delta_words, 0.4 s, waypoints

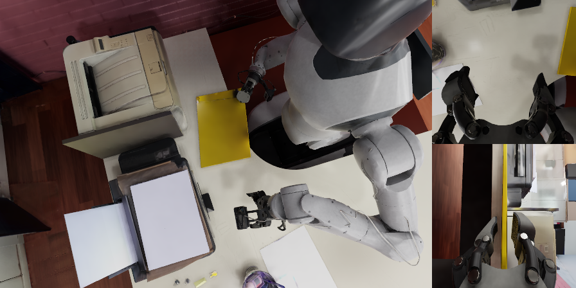R 117 1188 467, -44 0 -90, 0 -100 0, 24. L 128 1003 -12, -40 91 -8, -18 1 98, 97. Camera 1193, 0 98 22, 100 0 0

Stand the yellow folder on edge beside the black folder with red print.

R right 2 up 6 away 1 tipnear 1 tipright 1 close 24 L right 0 tipaway 0 close 1
